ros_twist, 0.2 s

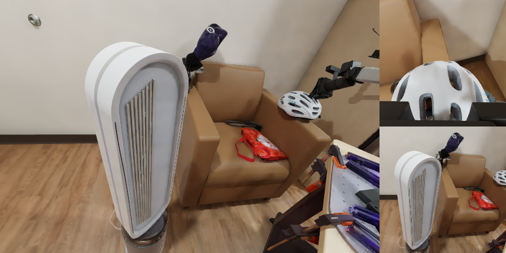R 606 -244 128, 78 -4 -63, -20 -96 -18, 22. Camera -77 674 411, 78 -23 -58, -18 -97 15

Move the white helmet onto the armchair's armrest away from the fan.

twist: {linear: {x: 0.000, y: -0.002, z: -0.029}, angular: {x: 0.00, y: 0.00, z: 0.00}}
gripper: {position: 0.000}
